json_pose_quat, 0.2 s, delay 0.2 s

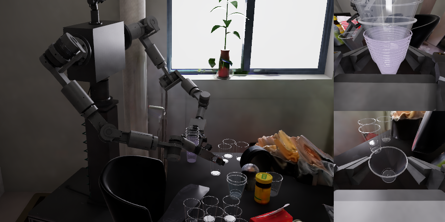R 600 -21 73, 41 71 -58, 86 -50 -1, 71. L 444 61 89, 8 -94 -34, -100 -8 -1, 67. Camera 926 -1682 949, -32 88 -34, 94 34 0
{"right": {"position": [0.600, -0.021, 0.073], "rotation": [0.233, -0.771, -0.440, -0.397], "gripper": 0.071}, "left": {"position": [0.444, 0.061, 0.089], "rotation": [0.387, 0.602, -0.556, 0.423], "gripper": 0.067}}

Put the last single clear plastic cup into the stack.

{"right": {"position": [0.601, -0.019, 0.074], "rotation": [0.233, -0.771, -0.440, -0.398], "gripper": 0.060}, "left": {"position": [0.445, 0.061, 0.089], "rotation": [0.386, 0.602, -0.557, 0.423], "gripper": 0.066}}
